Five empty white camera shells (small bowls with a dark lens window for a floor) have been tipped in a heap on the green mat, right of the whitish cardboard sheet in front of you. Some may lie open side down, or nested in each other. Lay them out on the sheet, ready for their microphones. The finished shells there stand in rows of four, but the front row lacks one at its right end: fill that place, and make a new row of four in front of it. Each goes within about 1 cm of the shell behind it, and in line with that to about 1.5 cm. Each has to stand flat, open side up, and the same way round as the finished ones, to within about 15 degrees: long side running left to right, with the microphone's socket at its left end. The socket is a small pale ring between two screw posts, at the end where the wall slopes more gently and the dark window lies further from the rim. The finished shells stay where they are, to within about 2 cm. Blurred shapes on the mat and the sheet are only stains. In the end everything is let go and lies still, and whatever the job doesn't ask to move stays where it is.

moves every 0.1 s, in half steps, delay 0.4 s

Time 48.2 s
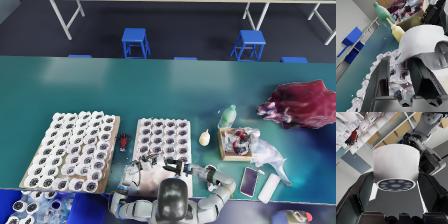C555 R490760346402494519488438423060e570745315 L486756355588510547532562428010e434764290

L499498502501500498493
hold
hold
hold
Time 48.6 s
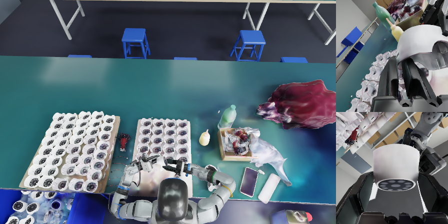C555 R490760346402495520488438423060e570745315 L486756355588510547532561428007e434764290

hold
R500500500500500500521
R500500500500500500521
R500500500500500500515
hold
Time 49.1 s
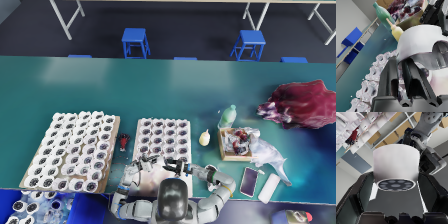C555 R490760346402495520488438423060e570745315 L486756355588510547532562428007e434764291

hold
hold
hold
R531504496
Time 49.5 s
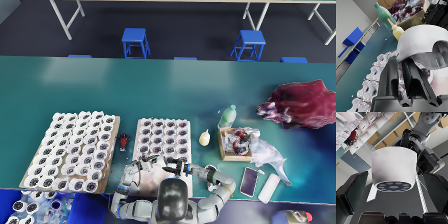C555 R489760345402494519489438423080e570745315 L486756356588509547532562428007e435764291

R564506490
R590508481488506485460 L485504495506496514493
R598510478473510473460 L471506487515494528493
R611514471450520457460 L462514486528492552493
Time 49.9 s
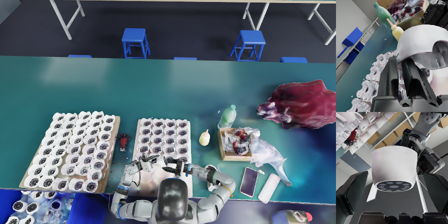C555 R491761346402495519488438423080e572743313 L486756356588509547532562428007e434764290

R619522468438528446477 L461516489536492570493
R624524462432538443490 L463520493537494582493
R626528458431544445500 L464520495538496584493
R627530461433552446500 L465522498534502584493
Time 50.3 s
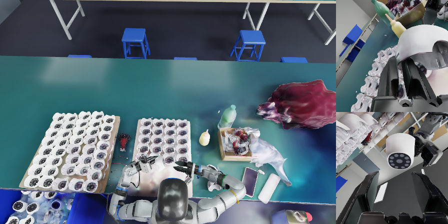C555 R510762344405513528471432432035e580732303 L482757354584519551524570433007e432761288

R628532464438556446500 L464526500530506587493
R626532467444562447500 L466528501523512588493
R628534473451568446500 L468532502520514589493
R617534481461568449500 L470536503514518588493
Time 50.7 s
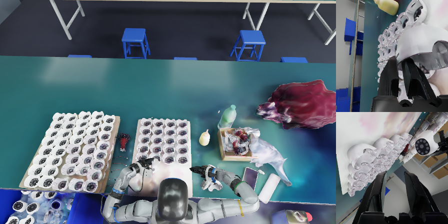C555 R534766339428558538431433472026e583716288 L476761352567545559485586451007e427753286

R608536485469566451500 L470540501508520587493
R585532491479556458500 L469544500501522588493
R566528493485546468500 L470552498494524587493
R538518495491528482500 L469558495487524579493
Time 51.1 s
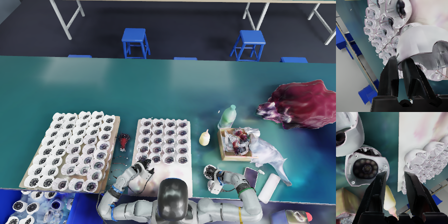C555 R556771334469588536410460519026e581711281 L471765352542567561437570467007e425744289

R521512495495514493500 L467566490480524575493
R512506495496508498500 L467558490480518562493
R509506496496506500500 L472544493484514550493
R507506495 L478528495492506529493
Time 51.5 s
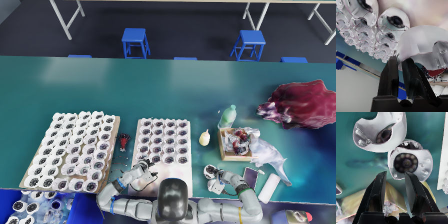C555 R567776334498594533413482545026e581711281 L469769353515580559406530482006e426738297

R507506495 L485514499497500514493e502494505
R506504496 L488504501499498506493
R505502498 L494502504
L496504503
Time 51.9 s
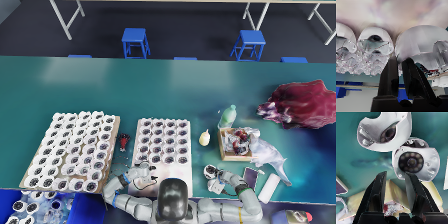C555 R568776334499595532413483547026e581711281 L466777352496586550400501492006e428741304

L495502502
L496502503
L497500501
hold
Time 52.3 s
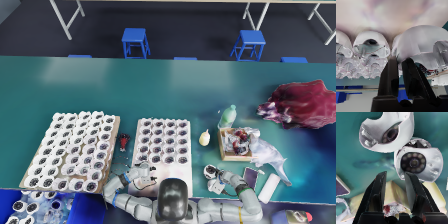C555 R568776333499595531414484548026e581712281 L465777352494587550400498491006e429740305

hold
hold
R500504504499494511500 L496528504500500504493
R501508507497490523500 L493558510499500506493
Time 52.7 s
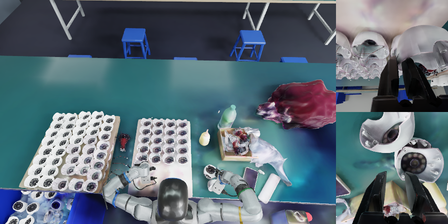C555 R568776333499595531414484549026e582712281 L464778352493587549400498491006e429741305

R503516513495488529500 L491566509498500508493
R502524514494488530500 L491556509500500509493
R496536516496492521500 L493540505501500507493
R495544515498496508500 L496534504499500506493
R493538514 L497518501
R497530514 L500510500
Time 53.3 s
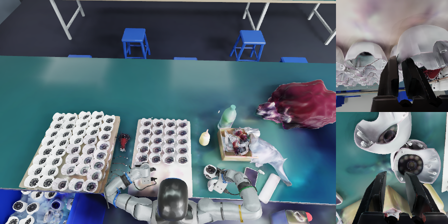C555 R568779335482594527415471544026e582714285 L463787353490587549401494490006e430745305

R500516509 L499504497
R502506505 L499504497e497490501
R500500504503500499474 L502504496498502499516e497490501
R498500504503500499474 L502504496498502499516
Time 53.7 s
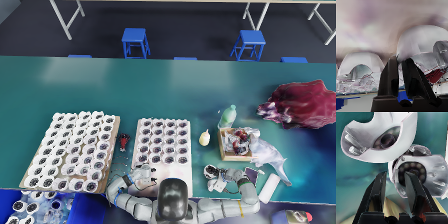C555 R566786337477594525416468543026e583717290 L463791354488586549401491490006e431747306

R498500504503500499488 L504502496498502499512
R499498502500498500495
R499498502500498500495
R499498502500498500495
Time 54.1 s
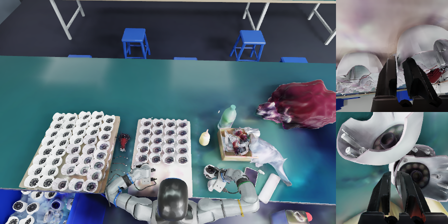C555 R567787337478594526416468544005e583718290 L463791354488586549401491491020e430746306

hold
R499476502 L504472484
R499454502 L508444466
R497448501 L512434463
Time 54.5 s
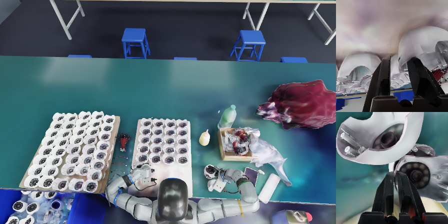C555 R567787337478594526416468543005e583718290 L463791354488586549401491491021e430746305

R496456500 L515444470
R497474501 L511468483
R499486502 L504486493
R499494502
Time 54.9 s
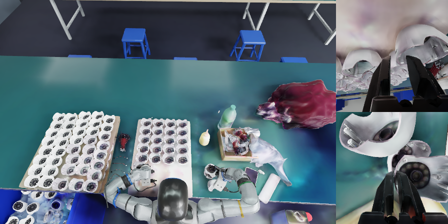C555 R567782338479594526415469542005e583716289 L463784349487586549401490491021e429743305

R501496503
R501496503
R501496503
R499496502
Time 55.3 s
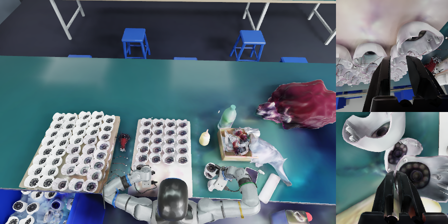C555 R567779337478594526415469542005e583715288 L464780347488586549401491492021e428741304

hold
hold
hold
hold
R474492494491500500495 L470490512
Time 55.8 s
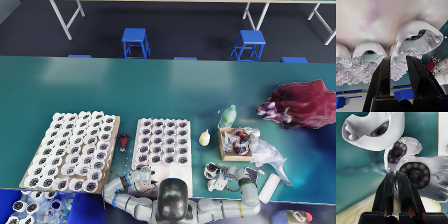C555 R567778338478594526415468543005e583715288 L464780347488586549401491491021e428740304

R446484486482498500495 L441480524
R404478476470496503495 L430484527
R378480467462496503495 L440494526
R362484459458496503495 L465500516
R362490455457498501495 L481498511
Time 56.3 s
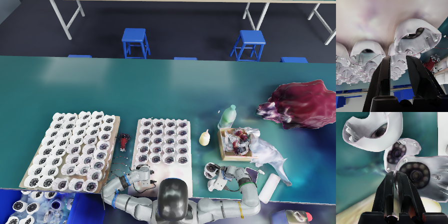C555 R563777337479595522415471544005e582715290 L459778349486586549401490490022e427737302

R363498456458500499495 L497500505
R367504457459500497495 L496500503
R370512459459502497495 L496500503
R371516462460502495495
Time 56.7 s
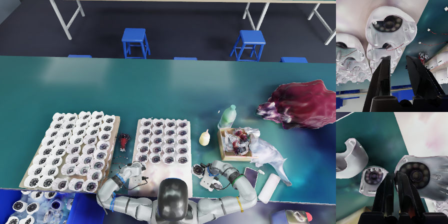C555 R540774332477597500413480545005e579717300 L452778352489587548401492491022e426731298

R384522468462504494495
R394524475465504494495
R420524484471504495495
R437522491477502497495
